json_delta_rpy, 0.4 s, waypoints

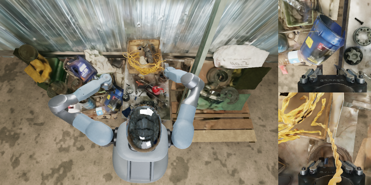R 658 -218 65, 34 7 -94, 20 -98 0, 21. L 411 282 162, -1 0 -100, 7 -100 0, 30. Camera -26 18 1388, 35 1 -94, 3 -100 0

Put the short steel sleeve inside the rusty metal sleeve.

{"right": {"position": {"x": -5.5, "y": 0.3, "z": 10.7}, "rotation": {"roll": 0.0, "pitch": 0.0, "yaw": 0.1}}, "left": {"position": {"x": 0.1, "y": 0.1, "z": 0.1}}}
